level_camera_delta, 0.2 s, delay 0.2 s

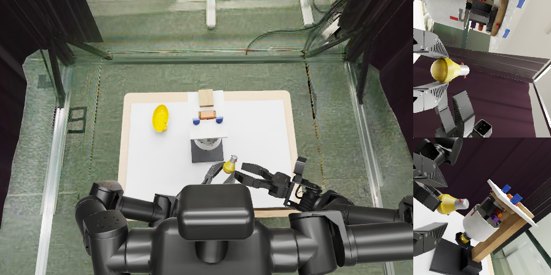R 124 1082 263, -88 24 41, 45 69 57, 67. L 88 1103 272, 68 -19 71, 67 -23 -70, 45. Camera 1334, 1 94 34, 100 -1 0

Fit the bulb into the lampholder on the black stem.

R500500500500500500501 L502499500499500499486
